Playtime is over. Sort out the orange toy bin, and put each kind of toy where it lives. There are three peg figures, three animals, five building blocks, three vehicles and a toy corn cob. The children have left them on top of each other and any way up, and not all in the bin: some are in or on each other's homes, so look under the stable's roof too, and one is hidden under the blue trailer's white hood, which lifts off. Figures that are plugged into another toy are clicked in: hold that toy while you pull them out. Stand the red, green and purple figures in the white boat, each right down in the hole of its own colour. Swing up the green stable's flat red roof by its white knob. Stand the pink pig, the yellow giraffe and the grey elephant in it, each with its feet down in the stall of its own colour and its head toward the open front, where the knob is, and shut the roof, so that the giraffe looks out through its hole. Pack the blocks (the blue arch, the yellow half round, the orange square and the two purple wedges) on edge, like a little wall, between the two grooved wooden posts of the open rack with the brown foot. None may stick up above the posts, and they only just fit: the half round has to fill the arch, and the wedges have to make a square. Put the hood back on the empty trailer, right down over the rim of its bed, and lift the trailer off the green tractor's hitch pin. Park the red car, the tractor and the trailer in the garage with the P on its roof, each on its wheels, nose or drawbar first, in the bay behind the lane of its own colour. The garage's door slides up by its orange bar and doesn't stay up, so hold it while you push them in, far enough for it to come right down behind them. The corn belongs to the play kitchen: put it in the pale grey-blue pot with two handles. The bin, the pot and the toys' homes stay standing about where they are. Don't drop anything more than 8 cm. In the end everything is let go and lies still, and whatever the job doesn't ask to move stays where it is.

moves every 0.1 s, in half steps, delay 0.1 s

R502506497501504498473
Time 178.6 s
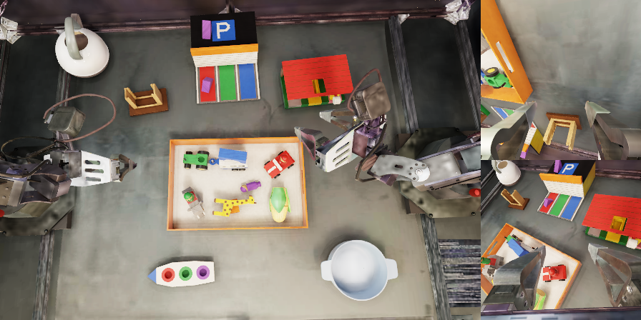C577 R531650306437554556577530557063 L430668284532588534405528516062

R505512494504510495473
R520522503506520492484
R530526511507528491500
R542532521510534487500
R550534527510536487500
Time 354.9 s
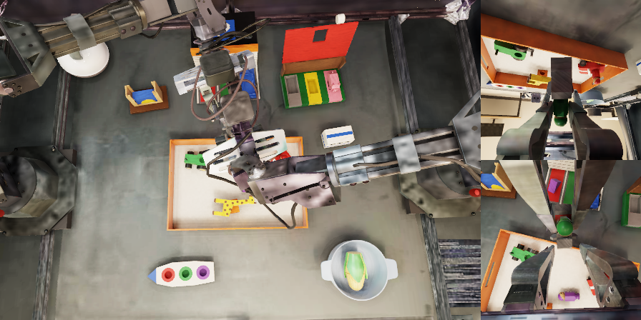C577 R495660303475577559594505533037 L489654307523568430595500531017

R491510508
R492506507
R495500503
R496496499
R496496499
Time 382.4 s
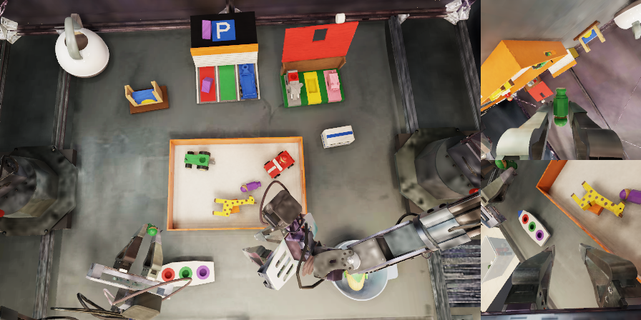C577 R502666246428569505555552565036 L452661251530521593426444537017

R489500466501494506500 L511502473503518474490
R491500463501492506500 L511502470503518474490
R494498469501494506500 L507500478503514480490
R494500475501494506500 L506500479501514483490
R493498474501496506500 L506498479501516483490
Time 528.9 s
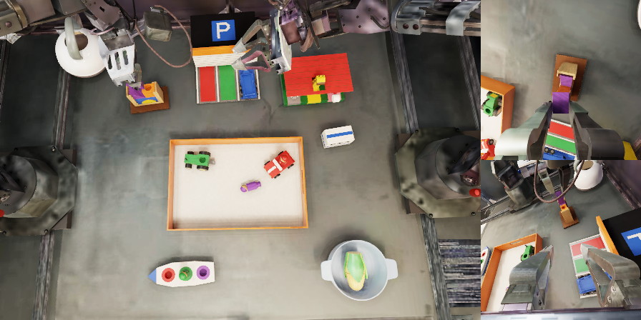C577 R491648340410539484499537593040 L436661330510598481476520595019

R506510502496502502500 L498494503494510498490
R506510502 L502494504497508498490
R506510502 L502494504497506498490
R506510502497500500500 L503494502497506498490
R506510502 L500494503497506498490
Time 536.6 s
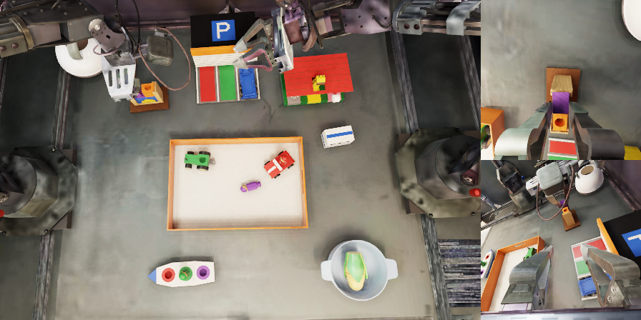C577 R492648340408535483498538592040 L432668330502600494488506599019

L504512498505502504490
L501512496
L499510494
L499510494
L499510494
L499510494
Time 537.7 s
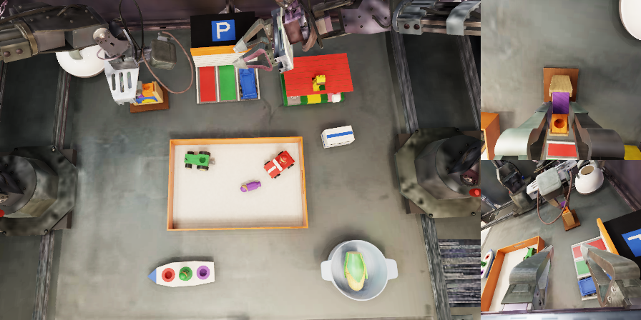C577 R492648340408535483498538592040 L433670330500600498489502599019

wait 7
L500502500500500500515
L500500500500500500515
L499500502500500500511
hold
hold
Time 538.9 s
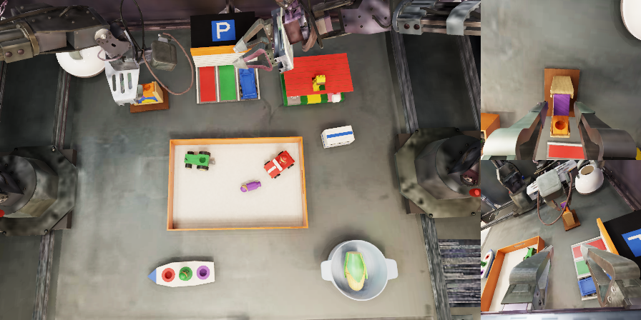C577 R492648340408535483498538592040 L433670329500600497489503599033

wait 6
R498490493501498496500
R494486488503498490500
R494492469508494481500
R493500451511488473500
R494510437515484466500
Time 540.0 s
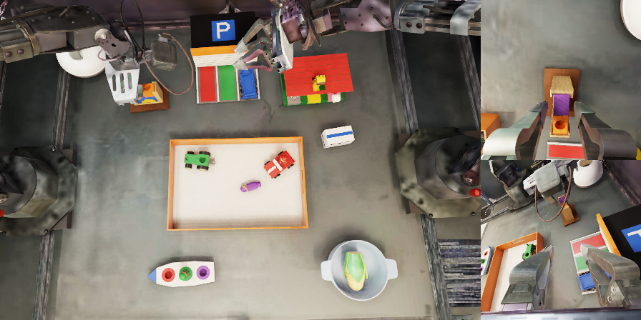C577 R492648338412544483501538593040 L433670329500600497489503599033

R494512434517482462500
R495514435520482462500
R495516435520482462500
R496516438520482462500
R497516439520482462500
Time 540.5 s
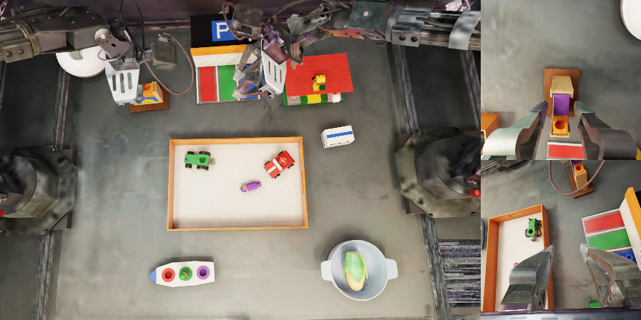C577 R492654325432570479501530595040 L433670329500600497489503599033

R497520439518482461500
R497526439518482461500
R499532438517482460500
R499532440517482460500
R499532440515482458500
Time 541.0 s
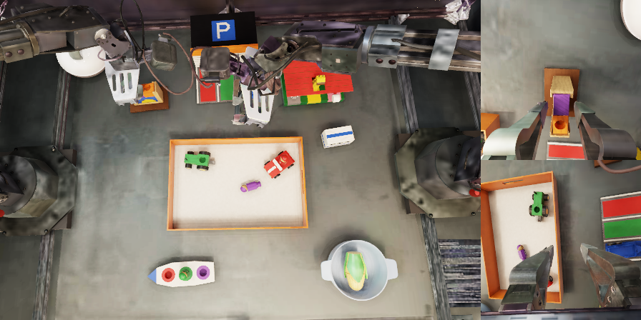C577 R492658312459589481497519598040 L433670329500600497489503599033

R499532440515484458500
R502532440515484458500
R500530439516484461500
R502528440516484461500
R500528442516484461500
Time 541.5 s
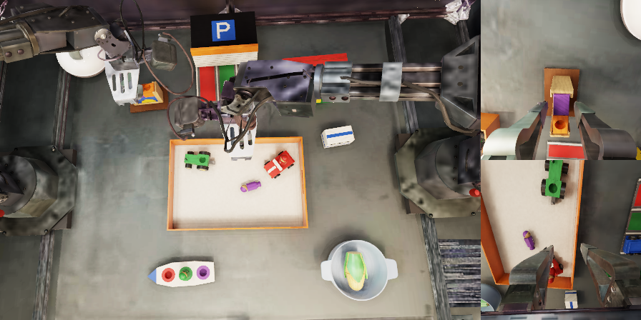C577 R493665299492599488491511599040 L433670329500600497489503599033

R503528441515484458500
R503528438515486458500
R505528440515486458500
R502524443513486464500
R503514461510490475500
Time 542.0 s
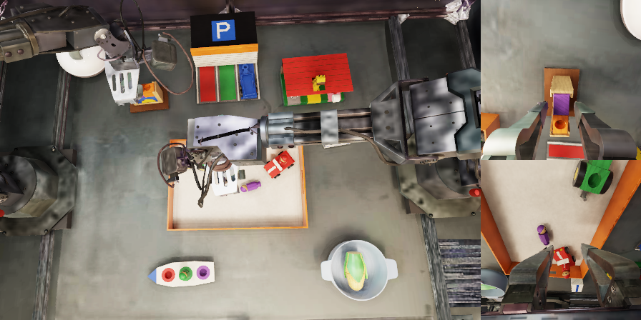C577 R494672287525597498483506598040 L433670329500600497489503599033

R502510468511492480500
R501508473509494482500
R502510471509492482500
R501506473507494485500
R501502480505494491500
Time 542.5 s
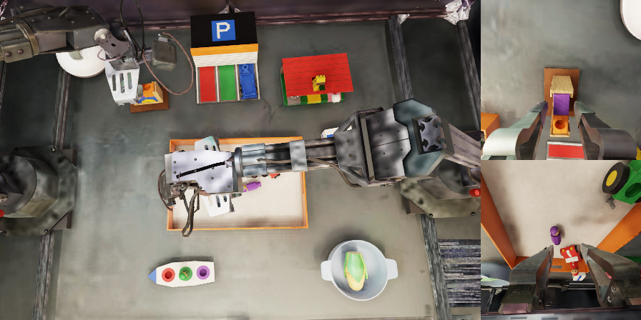C577 R495675281541591505478504598040 L433670329500600497489503599033

R502500484506496492500
R504500485506496492500
R507500482506496489500
R507498482505496491500
R504494488504496495500
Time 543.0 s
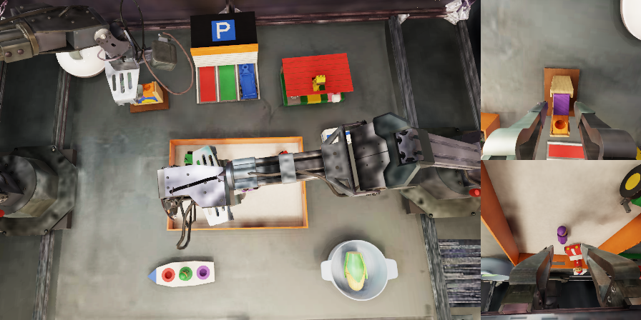C577 R496676278548587509476504597040 L433670329500600497489503599033

R503492492
R502492497
R501492496
R501492496
R500492497
R500492497
R501492496
R501490496
R500490497
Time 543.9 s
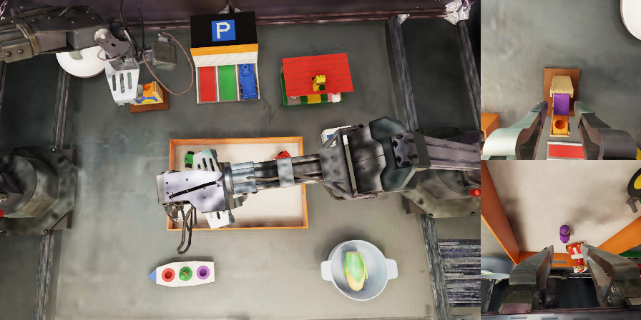C577 R497676277550586510475503597040 L433670329500600497489503599033

R498490499
R498490499
R499494502
hold
hold
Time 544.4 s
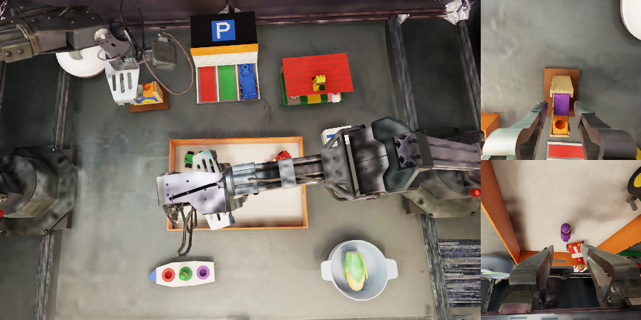C577 R497675277549586511475503597040 L433670329500600497489503599033

hold
R507506501
R513514503
R516524505
R518528507500498500500
R515528507
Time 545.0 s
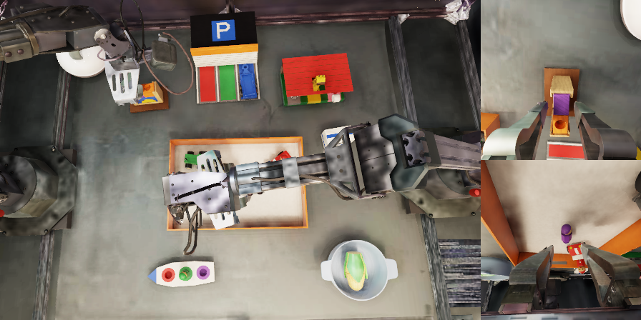C577 R499677277549586511474503597040 L433670329500600497489503599033

R511522506
R509518505
R509516505
R509516505
R508516506
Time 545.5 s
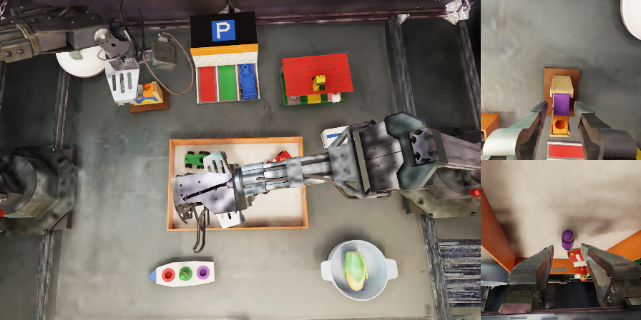C577 R501682278549586511474502596040 L433670329500600497489503599033

R506512505
R502510504
R499510504
R499508504
R501508506
R502508504
R502508504
R502506504
R502508504
R502506504501500498469
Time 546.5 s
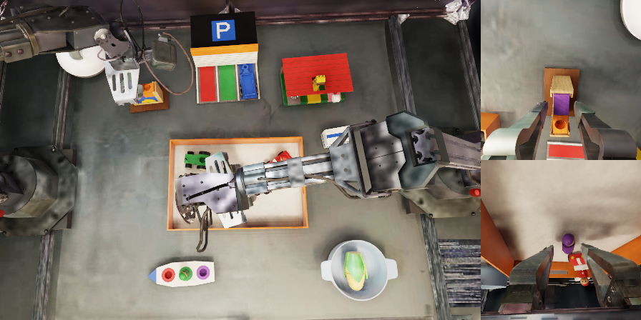C577 R502683278548587511473502596040 L433670329500600497489503599033

R502508504501500498469
R502506501501500498482
R502506501500500497493
R502506501500500497493
R500506500501500498492
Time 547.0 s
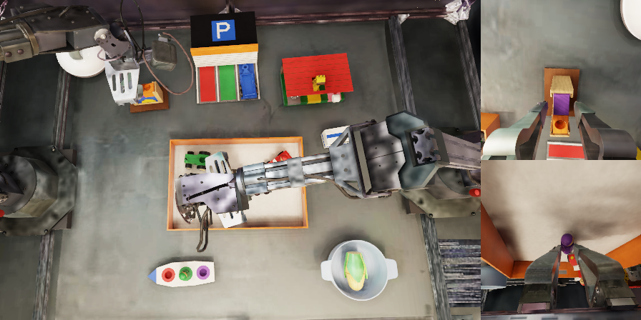C577 R502683278549587512473502596017 L433670329500600497489503599033

R500506500
R502506501
R502506501
R502506501
R502506501
R500504500
R502504501
R502504501
R500504500
R502504501
R502504501
R501504498
R502506501
R502504501
R502498501
R499492502
R503476500496498502490
R504462495492494507490
R498450486483488515490
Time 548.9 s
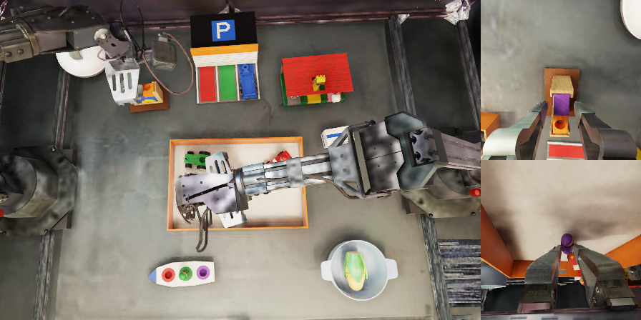C577 R502683278549586512473503596017 L433670329500600497489503599033

R487436474477484525490
R479436465471482530490
R477440461469480532490
R475444457468480533490
R472446458468480533490
